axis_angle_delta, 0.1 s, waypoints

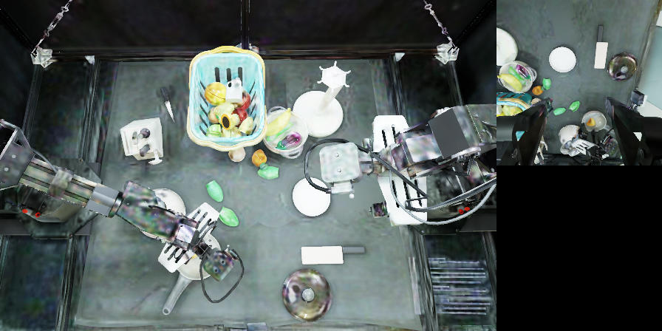R -62 -201 353, 0 9 -100, -100 -4 0, 61. L -114 111 80, -2 -12 -99, 77 -63 6, 45. Camera -205 2 910, 31 -1 -95, -1 -100 1

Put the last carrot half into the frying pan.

right position: 0.0 0.0 -0.1; rotation: 0.47 -0.88 -0.08 0.1
left position: 2.2 -1.9 0.3; rotation: 0.28 -0.69 -0.67 2.1
